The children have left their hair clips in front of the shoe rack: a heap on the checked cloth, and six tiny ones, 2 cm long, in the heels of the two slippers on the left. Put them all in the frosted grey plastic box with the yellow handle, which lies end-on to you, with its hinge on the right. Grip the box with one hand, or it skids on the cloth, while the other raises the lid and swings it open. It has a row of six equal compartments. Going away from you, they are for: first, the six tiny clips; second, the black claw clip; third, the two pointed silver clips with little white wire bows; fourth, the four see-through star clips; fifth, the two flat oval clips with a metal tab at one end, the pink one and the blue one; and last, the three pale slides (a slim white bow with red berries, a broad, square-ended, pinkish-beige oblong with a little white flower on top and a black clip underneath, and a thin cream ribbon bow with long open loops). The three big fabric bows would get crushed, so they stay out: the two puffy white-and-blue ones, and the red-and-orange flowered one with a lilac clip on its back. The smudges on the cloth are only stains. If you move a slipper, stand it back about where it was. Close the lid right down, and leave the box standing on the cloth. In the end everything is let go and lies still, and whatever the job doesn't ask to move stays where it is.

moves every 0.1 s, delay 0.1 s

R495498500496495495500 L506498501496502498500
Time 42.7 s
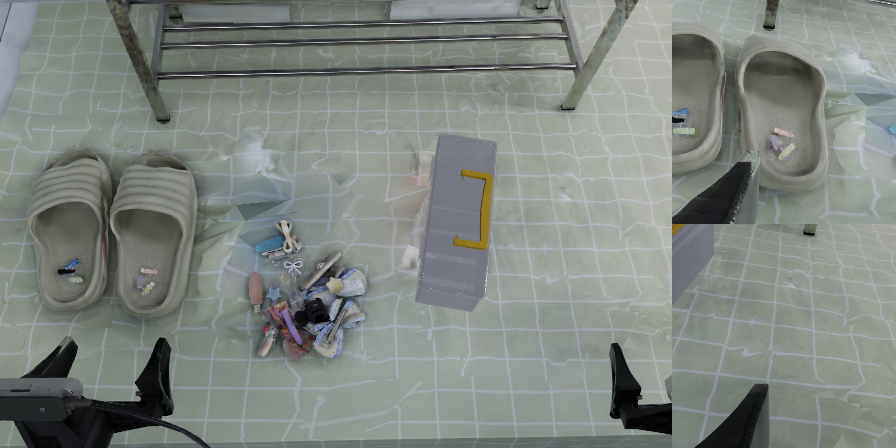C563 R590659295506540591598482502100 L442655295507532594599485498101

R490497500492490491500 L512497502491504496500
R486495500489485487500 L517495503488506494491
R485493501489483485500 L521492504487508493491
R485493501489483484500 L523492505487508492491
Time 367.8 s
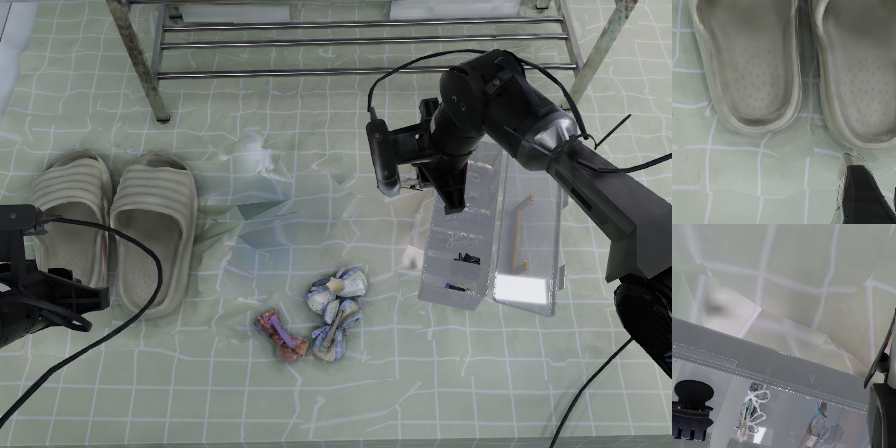C563 R531667353492598516484483597002 L428650309499586551600499503020

R539495520500521503500
R537496518500518502500
R532496516500515502500
R526497513501512502500
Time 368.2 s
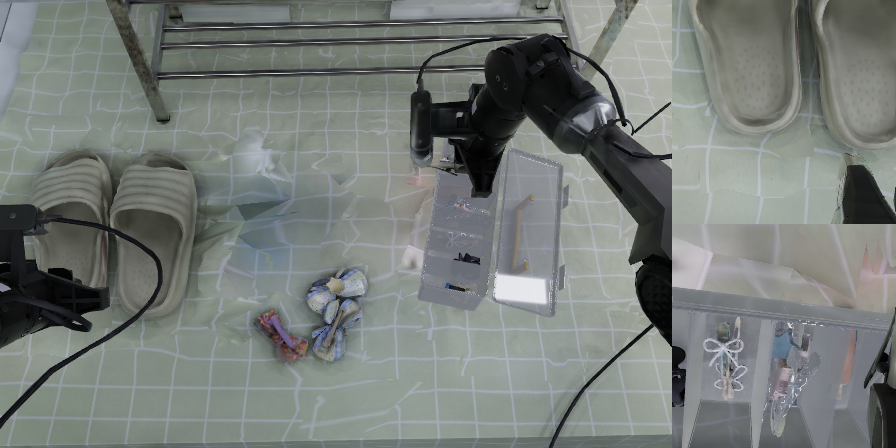C563 R543667358495598516506484599002 L428650309499586551600499503020

R516496509501508502500
R513497508501506502500
R512497508501505502500
R512498508501505502500
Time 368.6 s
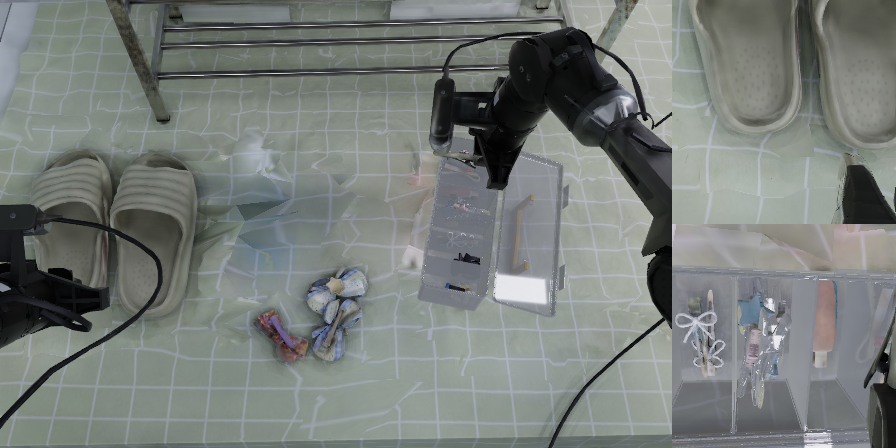C563 R549667361496598517514484598002 L428650309499586551600499503020

R511498508501505502500
R509498507501504502500
R508498507501504502500
R508498507501504502500
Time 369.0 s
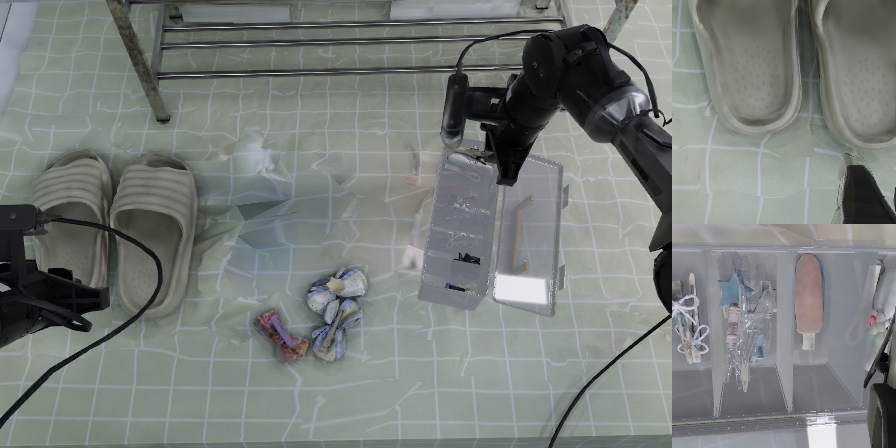C563 R552667362496598517518484597002 L428650309499586551600499503020

R507498507501504501500
R504497506501503501500
R502496505501503502500
R501496504
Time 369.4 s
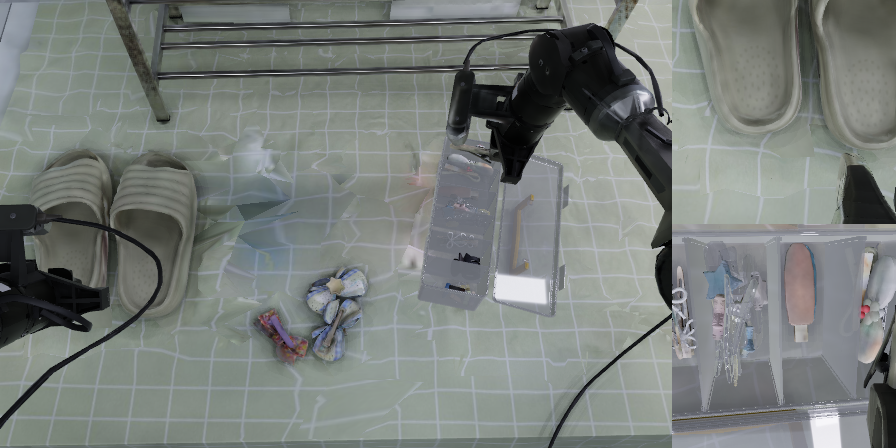C563 R554668363496598517520484597002 L428650309499586551600499503020

R501496504
R501496504
R501496504
R501497502
hold
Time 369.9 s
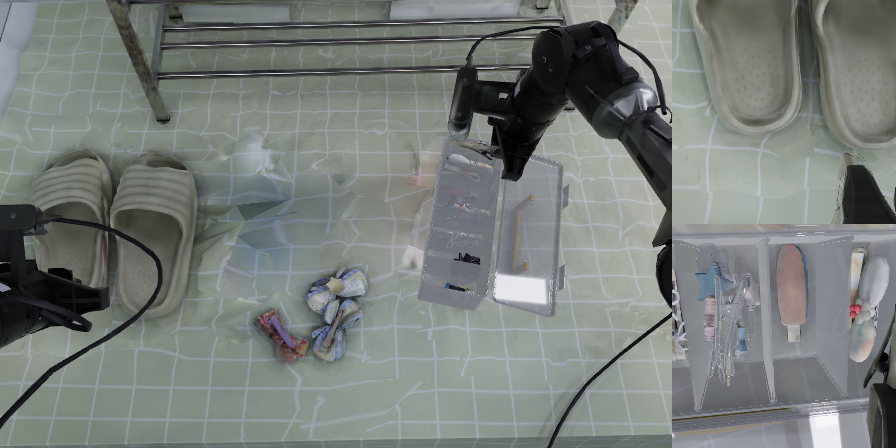C563 R554667364496598518522483596002 L428650309499586551600499503020

hold
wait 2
R499507502499499499500
R498514503497499499500
R499520504496499498500
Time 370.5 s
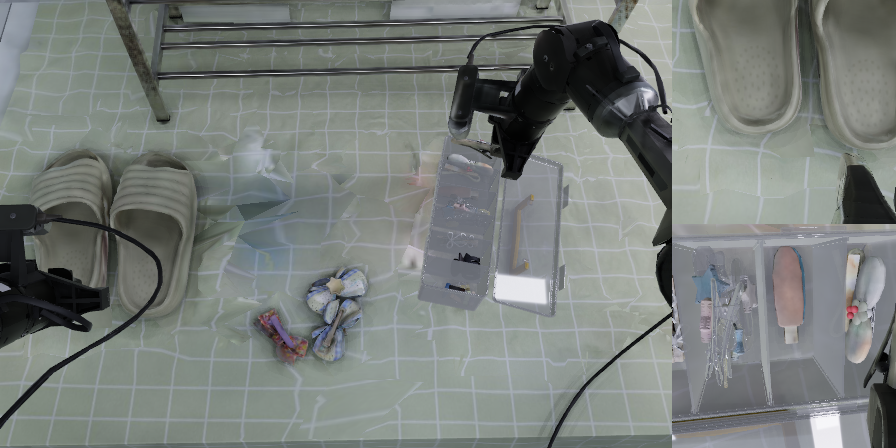C563 R554668365495598518522484596002 L428650309499586551600499503020

R500523502495499498500
R501523501494499498500
R501523501494499498500
R501517501496499498500
